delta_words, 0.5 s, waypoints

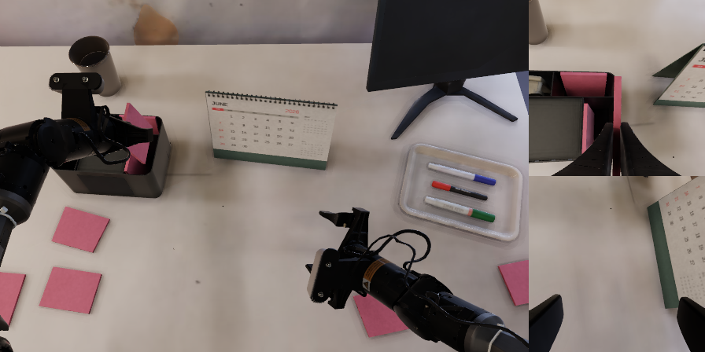R 80 725 233, -51 62 60, 23 -57 79, 90. L -252 622 399, 17 78 60, 98 -12 -13, 5. Camera 849, -2 90 44, 100 2 0

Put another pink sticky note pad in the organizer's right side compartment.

R right 128 down 43 near 64 tipnear 19 ccw 16 tipright 35 open 1 L left 14 down 9 away 4 tipaway 1 ccw 2 close 5
